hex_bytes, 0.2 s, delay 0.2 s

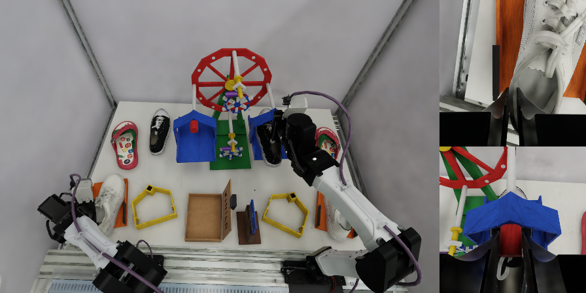R 212 623 527, -6 27 96, 100 0 6, 26. L -430 859 278, -24 80 54, 97 13 22, 5. Camera 931, 2 82 57, 100 -3 0

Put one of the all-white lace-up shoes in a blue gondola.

800800800800800800FFF8D17F46D97F07F5802FFF
